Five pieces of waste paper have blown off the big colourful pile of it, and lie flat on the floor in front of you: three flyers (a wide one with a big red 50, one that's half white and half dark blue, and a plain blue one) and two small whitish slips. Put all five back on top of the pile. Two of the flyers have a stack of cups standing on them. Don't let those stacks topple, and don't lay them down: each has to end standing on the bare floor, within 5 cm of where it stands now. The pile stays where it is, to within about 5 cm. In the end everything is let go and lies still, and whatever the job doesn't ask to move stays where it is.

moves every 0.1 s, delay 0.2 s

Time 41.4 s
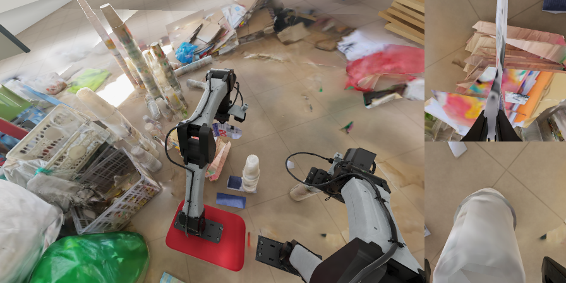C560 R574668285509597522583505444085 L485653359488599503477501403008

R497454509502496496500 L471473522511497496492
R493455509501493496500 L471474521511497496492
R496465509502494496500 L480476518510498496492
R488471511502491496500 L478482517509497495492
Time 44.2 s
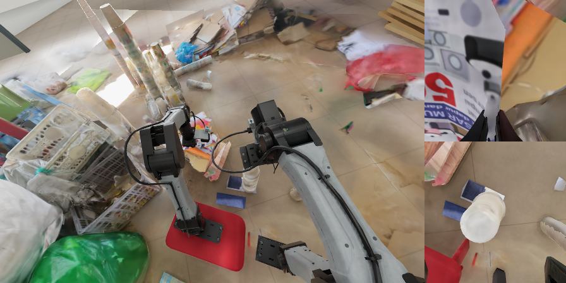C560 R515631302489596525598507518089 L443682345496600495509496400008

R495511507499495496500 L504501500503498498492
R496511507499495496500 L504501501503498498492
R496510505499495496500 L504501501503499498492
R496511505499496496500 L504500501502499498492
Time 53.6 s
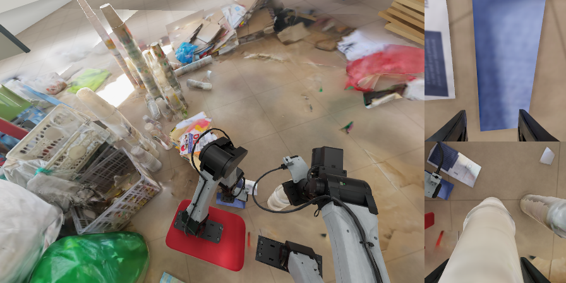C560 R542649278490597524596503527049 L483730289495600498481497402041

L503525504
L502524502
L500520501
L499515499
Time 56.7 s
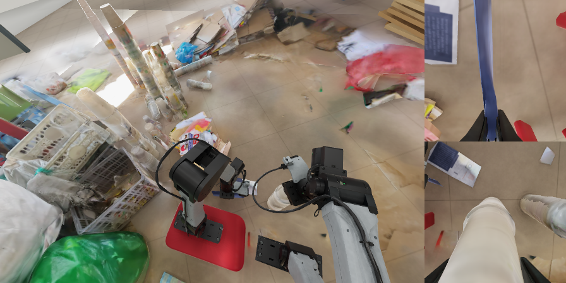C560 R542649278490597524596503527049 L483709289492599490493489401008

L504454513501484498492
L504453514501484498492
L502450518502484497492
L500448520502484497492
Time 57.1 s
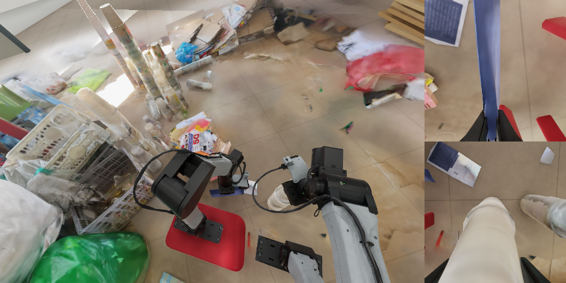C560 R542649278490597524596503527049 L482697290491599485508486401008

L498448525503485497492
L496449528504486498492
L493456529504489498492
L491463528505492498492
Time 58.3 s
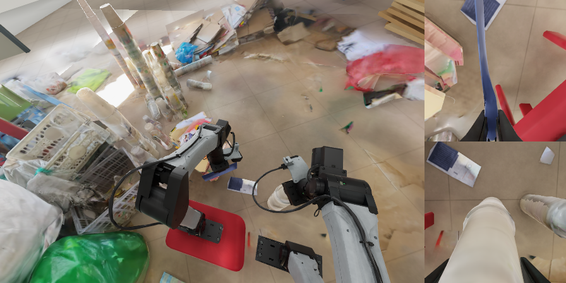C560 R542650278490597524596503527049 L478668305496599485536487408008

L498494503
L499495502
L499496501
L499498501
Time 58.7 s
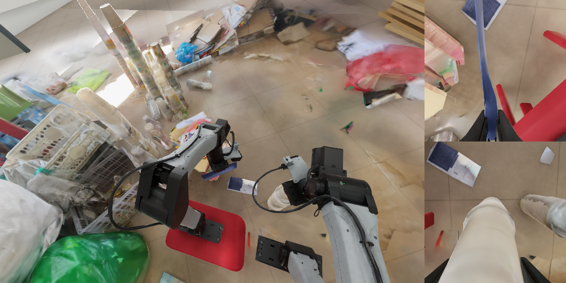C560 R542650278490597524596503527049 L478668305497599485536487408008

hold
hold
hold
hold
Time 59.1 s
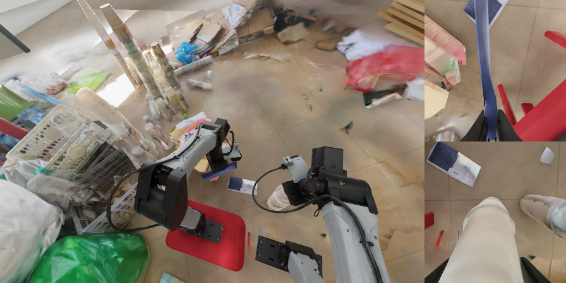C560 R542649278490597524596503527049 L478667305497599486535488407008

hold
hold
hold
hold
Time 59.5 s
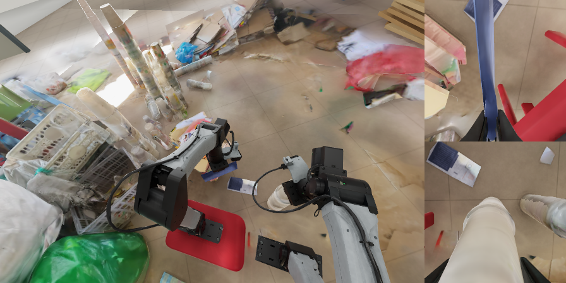C560 R542650278490597524596503527049 L478667306497599486535488407008

hold
hold
hold
hold
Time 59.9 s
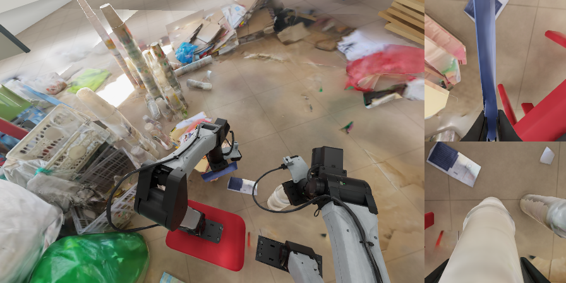C560 R542649278490597524596503527049 L477667306497599486535488407008

hold
hold
hold
hold
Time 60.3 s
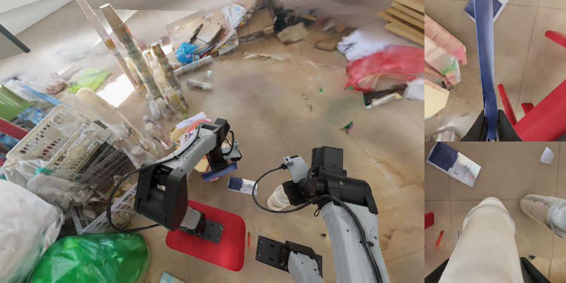C560 R542649278490597524596503527049 L477667306497599486535488407008

hold
hold
hold
hold
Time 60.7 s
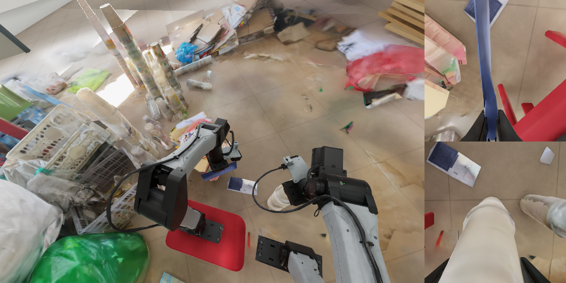C560 R542649278490597524596503527049 L477667306497599486535488407008

hold
hold
hold
hold
hold
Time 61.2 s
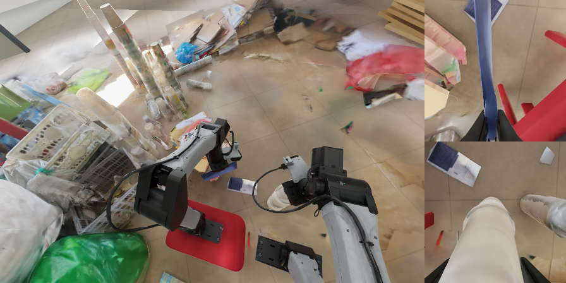C560 R542649278490597524596503527049 L477667306497599486535488407008

hold
hold
hold
hold
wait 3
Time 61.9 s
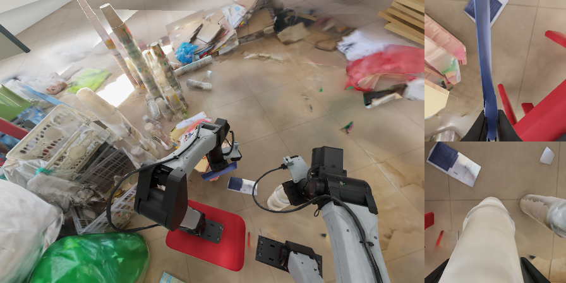C560 R542649278490597524596503527049 L477667306497599486535488407008

L497497506
L494494512501499500492
L488491522
L484492527501499500492
L481496531501500501492
L480500531500501501492
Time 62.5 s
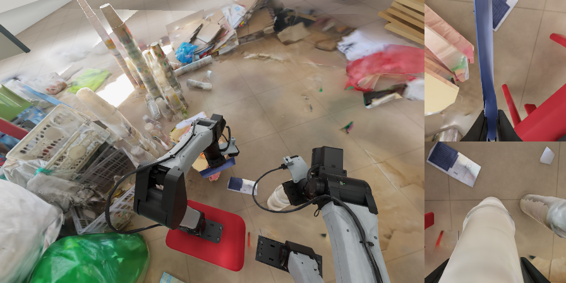C560 R542649278490597524596503527049 L475664311498599489538491408008

L479503532500502501492
L478506534500502501492
L480508531
L480511531500503501492
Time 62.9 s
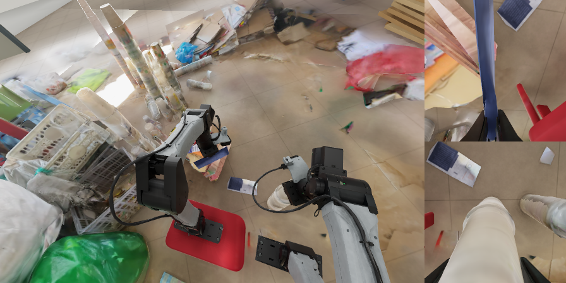C560 R542649278490597524596503527049 L468662322499600493541494409008

L480514533501503501492
L481515530
L482517532500503501492
L482520533500503501492
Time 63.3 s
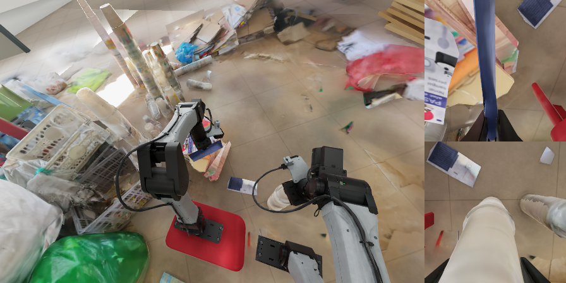C560 R542649278490597524596503527049 L461663332499600494541496409008

L483520532501502500492
L483521532
L484522533
L486522532498503501492
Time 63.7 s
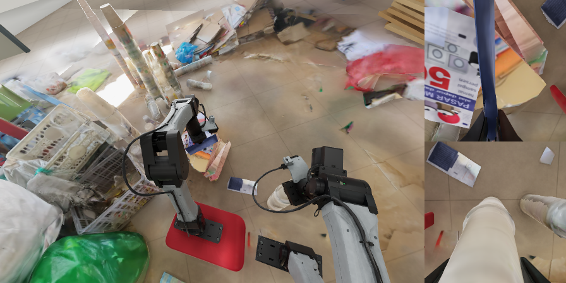C560 R542649278490597524596503527049 L455667343498600497541498409008

L487527530498503501492
L487530530498503500492
L487530526497502500492
L488535523497502500492
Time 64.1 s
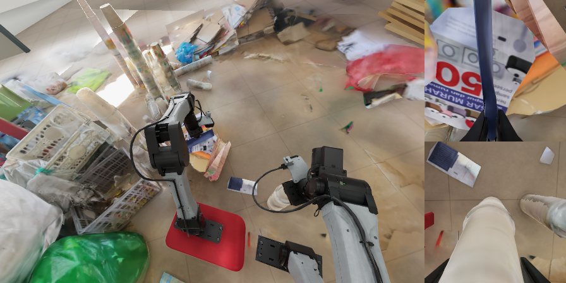C560 R542649278490597524596503527049 L450671353498600499541500409008

L490540522497502500492
L491545521497502500492
L494537513497501500492
L497525505497501500492
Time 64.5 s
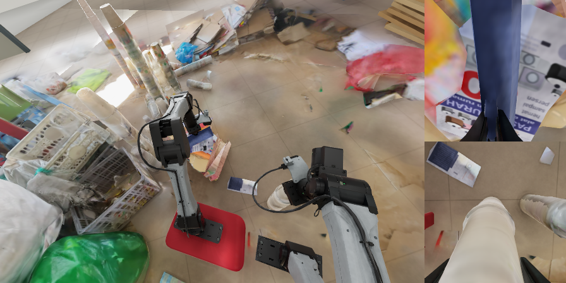C560 R542649278490597524596503527049 L446681364498600499540500408008

L499513502
L500509503499501500522
L500511500498501500522
L500511500498501500516
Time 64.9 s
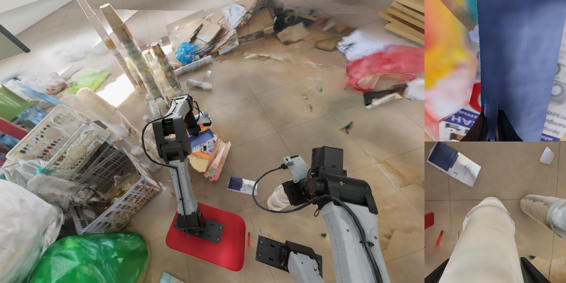C560 R542649278490597524596503527049 L444686366498600498540499408011

L501511499
L500499499
L501485500
L503466500501502500500
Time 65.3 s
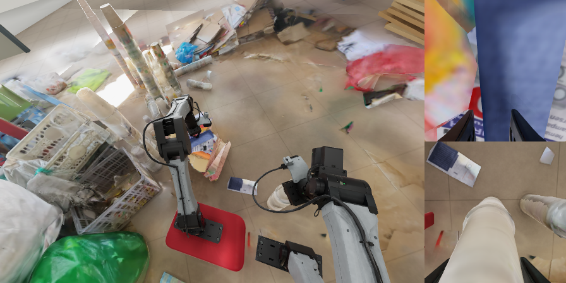C560 R542649278490597524596503527049 L444688366498600496540497408029

L506455497503504501500
L517457491505508501500
L527457486508511502500
L531463482507512501500
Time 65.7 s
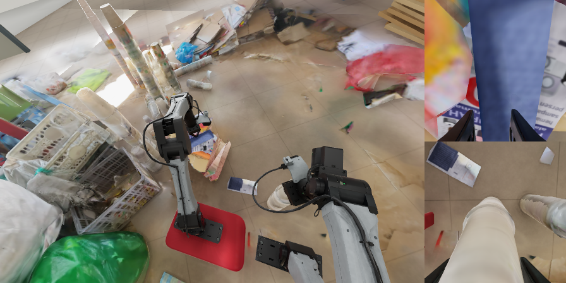C560 R542649278490597524596503527049 L444683365498600494538495408029

L536477477504512501506
L535490473502511501506
L534497470500510501500
L536498469500510501500
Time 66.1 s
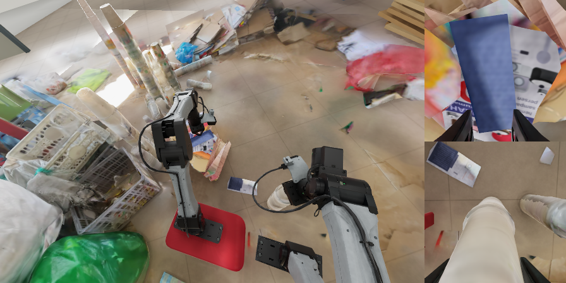C560 R542649278490597524596503527049 L453675360496600500527501404034

L536498470501509500500
L534498471501508500500
L533500470501508500506
L533503469501507500506
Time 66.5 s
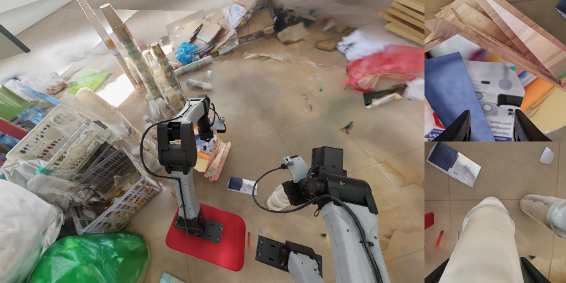C560 R542649278490597524596503527049 L464678352495600499516500401035

L532504469501506500500
L531507470501506500500
L530509470501506500500
L527510470501505500500
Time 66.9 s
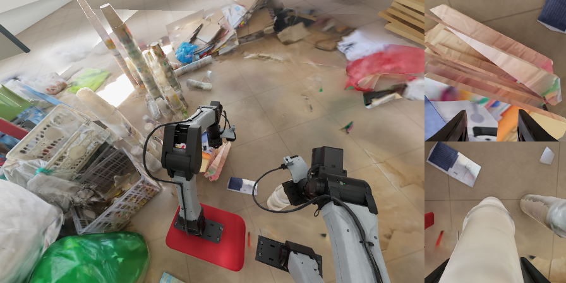C560 R542649278490597524596503527049 L475682344495600500506500400040

L526513470500505500500
L525515470500505500500
L523516471500504500500
L521520471499504500500
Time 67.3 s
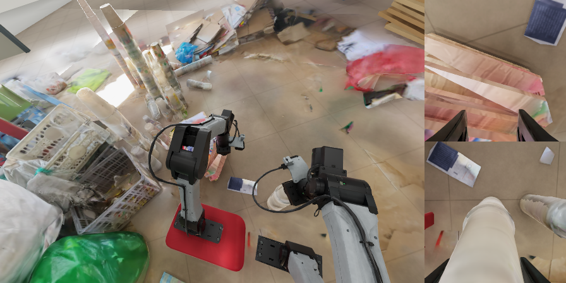C560 R542649278490597524596503527049 L484689336495600500497500400040

L519525472498504500500
L517528471497503500500
L515535468495504501500
L513539466494504502500
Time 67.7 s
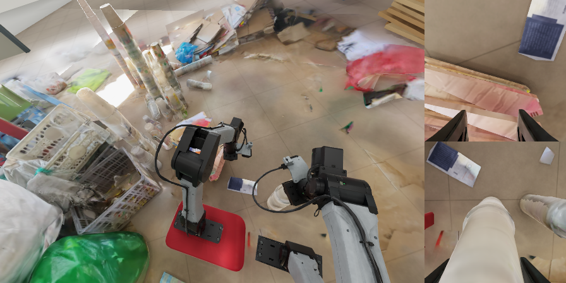C560 R542649278490597524596503527049 L492695331496600503491503400040

L512539467494503501500
L511539467495503501500
L510540468495503501500
L508536470494503501500
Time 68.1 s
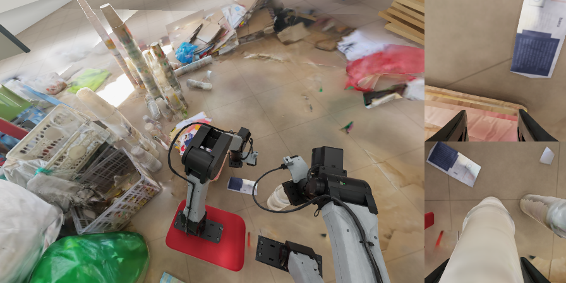C560 R542649278490597524596503527049 L497705326496600503485502401040

L505534471494503501500
L504531475495503500500
L503528476496503500500
L502524476495502500500
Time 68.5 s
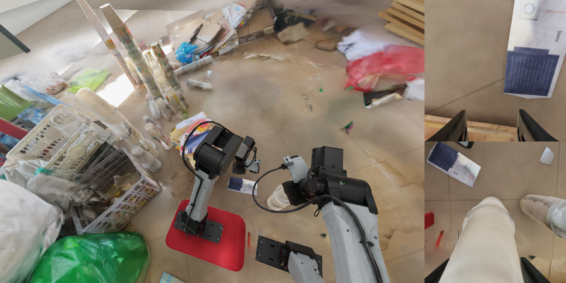C560 R542649278490597524596503527049 L501717321495600502481501402040

L501520477495502500500
L501516479496502500500
L500513481496501500500
L499512481496501500500
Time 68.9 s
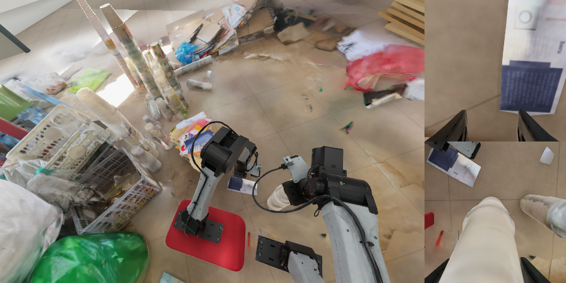C560 R542649278490597524596503527049 L502725319496600502478501403040

L498512482496501500500
L498512482496501500500
L498512481495501500500
L498510482495501500500
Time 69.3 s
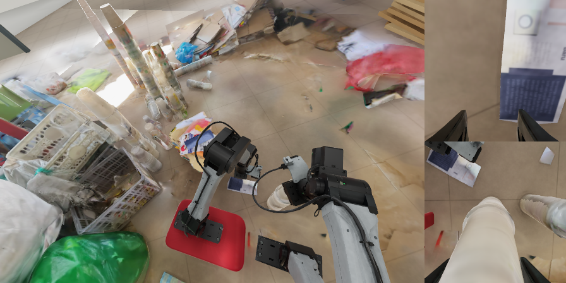C560 R542649278490597524596503527049 L503729318496600502477501403040

L499506483496501500500
L500503485497501500500
L500502486497501500500
L499502486497501500500
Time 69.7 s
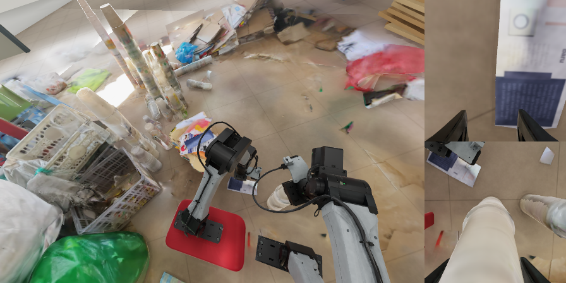C560 R542649278490597524596503527049 L503731317496600501476500403040

L499502486497501500500
L499501488497500500500
L500500493
L500500497
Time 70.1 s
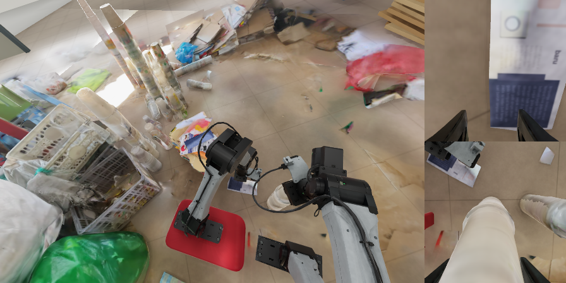C560 R542649278490597524596503527049 L502731315495600500475499403040

hold
hold
hold
hold
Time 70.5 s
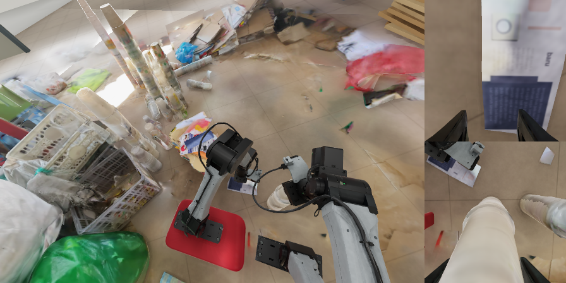C560 R542649278490597524596503527049 L502732314496600499475498403040

hold
L503508500
L506516500499501500500
L507525499
L509528503
L509523506
L508517507
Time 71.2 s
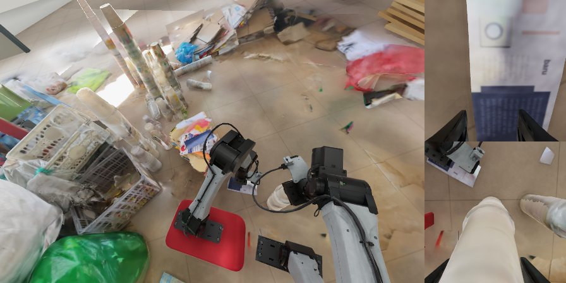C560 R542649278490597524596503527049 L502737311494600496475495403040

L506514507
L506514508
L506510507
L506510507
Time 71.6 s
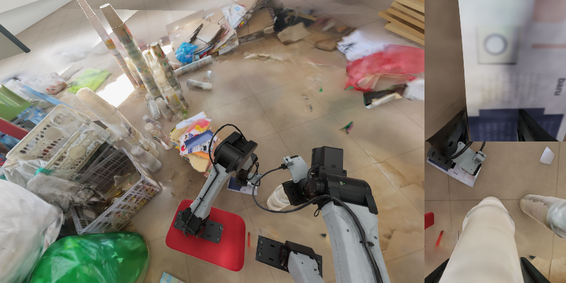C560 R542649278490597524596503527049 L503742311494600496475495403040

L506510507502501498460
L506510507501501498460
L503511499499501499481
L499510495498501500492
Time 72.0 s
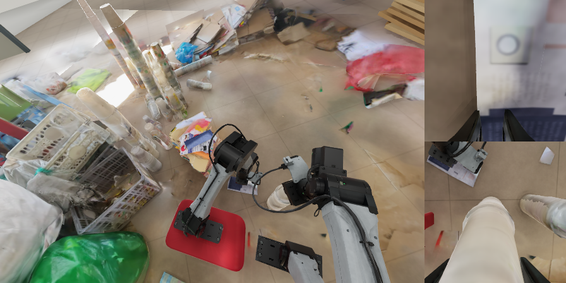C560 R542649278490597524596503527049 L504742313495600498475497403019

L499509495498500500492
L499509495498500500492
L499502495
L500496495
L500482496
L500469497
L502448499
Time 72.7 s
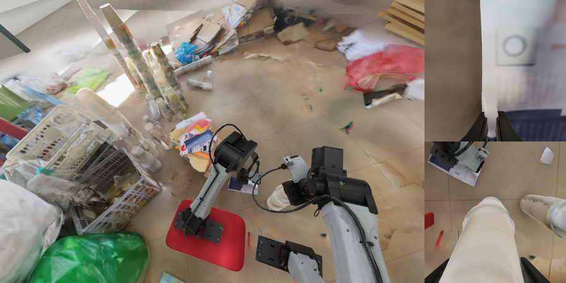C560 R542649278490597524596503527049 L505743314496600500475499403008

L509431509503501497492
L514421516505498495492
L512421515505496496492
L508428509503489498492
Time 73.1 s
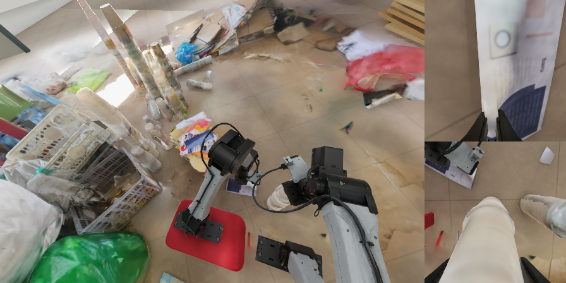C560 R542649278490597524596503527049 L502732310492599492475491404008

L507434507503483500492
L509438510503480500492
L512437515505478499492
L511442517507480498492
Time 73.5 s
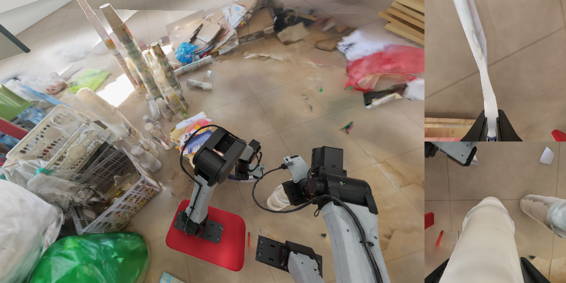C560 R542649278490597524596503527049 L502711309490599489483488402008

L509447516507482498492
L507457514507487498492
L506465514506490498492
L506474513506493497492
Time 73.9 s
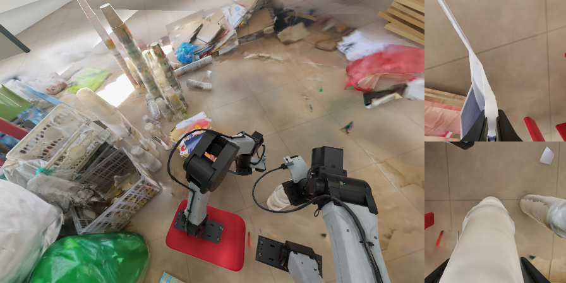C560 R542649278490597524596503527049 L503695309488598486504486401008

L506479513507496497492
L505481513506497497492
L505482513506498497492
L505482513506499496492
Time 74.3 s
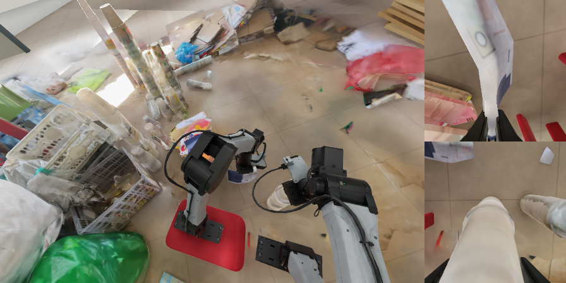C560 R542649278490597524596503527049 L503691309488598486511487401008

L505482513506499496492
L505484511506500497492
L503491507504500499492
L499497503
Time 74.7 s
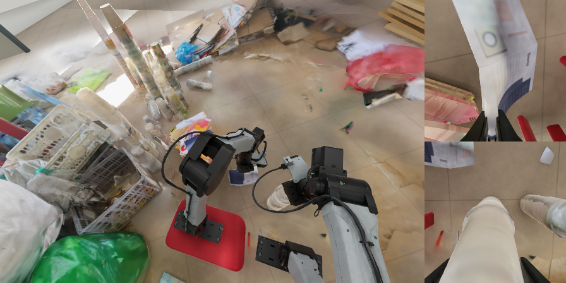C560 R542649278490597524596503527049 L504689311490599488511489401008

L497501501
L498501501
hold
hold
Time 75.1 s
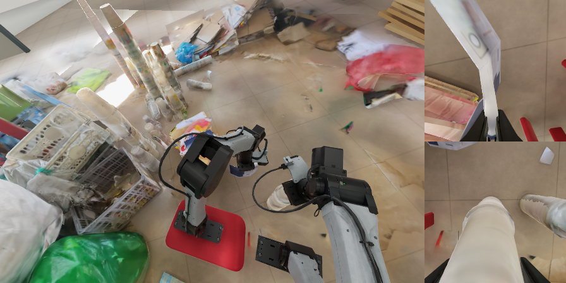C560 R542649278490597524596503527049 L505687312492599490511491401008

hold
hold
hold
hold
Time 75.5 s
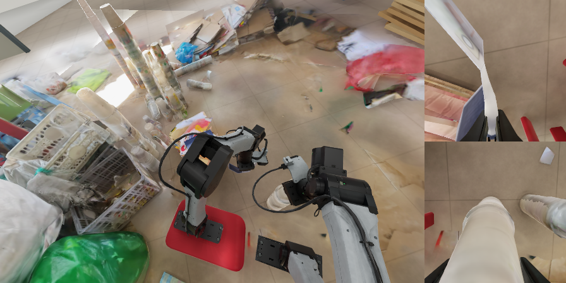C560 R542649278490597524596503527049 L505687312491599491511492401008

hold
hold
hold
hold
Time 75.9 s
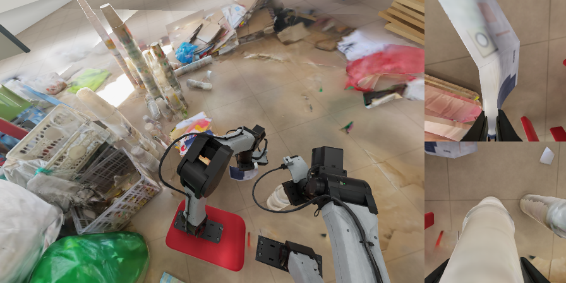C560 R542649278490597524596503527049 L505687312491599491511492401008

hold
hold
hold
hold
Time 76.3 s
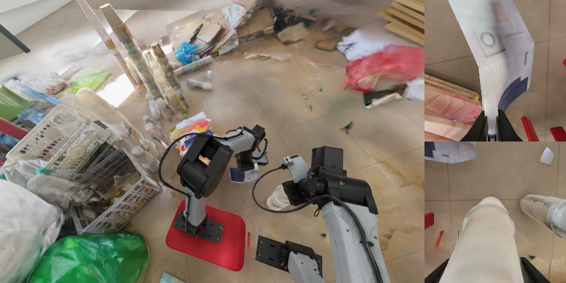C560 R542649278490597524596503527049 L505687312491599491511492401008

hold
hold
hold
hold
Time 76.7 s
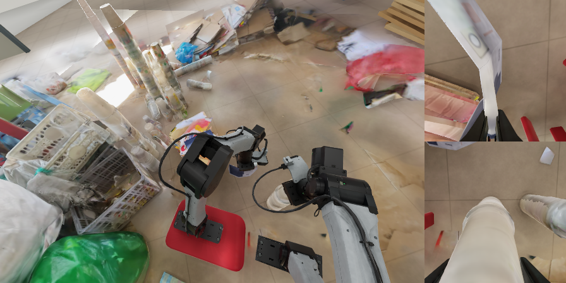C560 R542649278490597524596503527049 L505687312491599491511492401008

hold
hold
hold
hold
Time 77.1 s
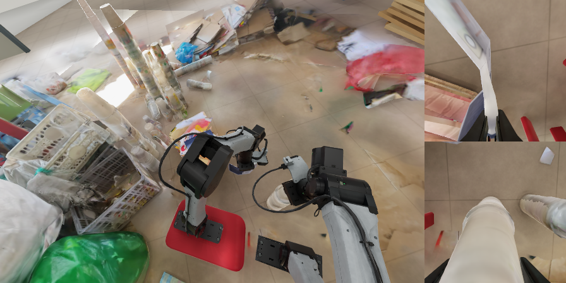C560 R542649278490597524596503527049 L505687312491599491511492401008

hold
hold
hold
hold
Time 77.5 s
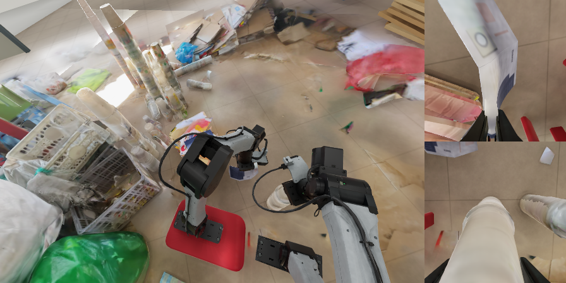C560 R542649278490597524596503527049 L505687312491599491511492401008

hold
hold
hold
hold
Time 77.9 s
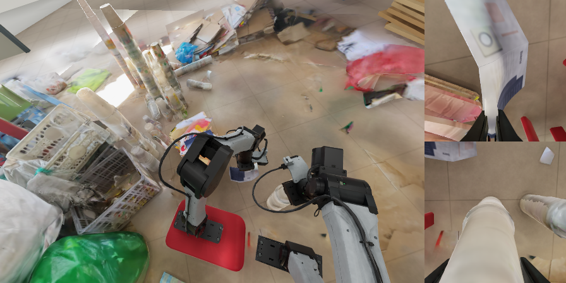C560 R542649278490597524596503527049 L505687312491599491511492401008

hold
hold
R496500503 L498493500499498500492
R492500506 L497486500499496501492
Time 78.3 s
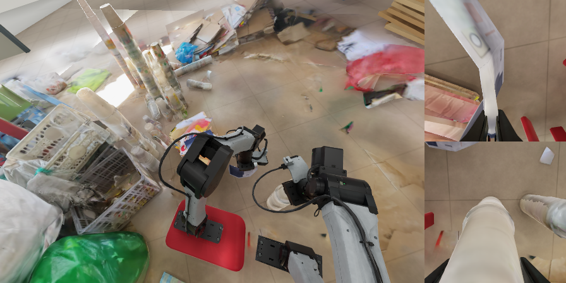C560 R542649278490597524596503527049 L505687312491599491511492401008

R487500512 L494473503500491501492
R482500516 L492462507502488500492
R486498515500503500490 L493464509504489499492
R486496516501504499490 L490461512505489498492
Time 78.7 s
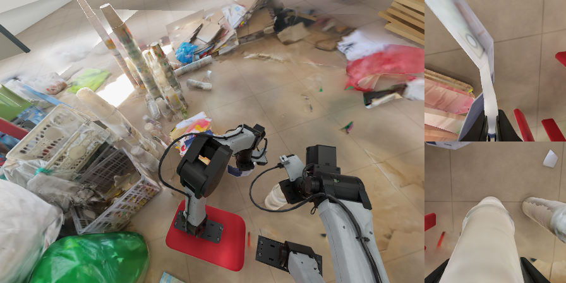C560 R539650280489597523596504529049 L502683311487598486516488402008

R484495519502504499490 L484461511504489499492
R482496520502504499490 L480461512504489499492
R479496523501504499490 L476463516506490498492
R475496526501505499490 L472465517506492498492
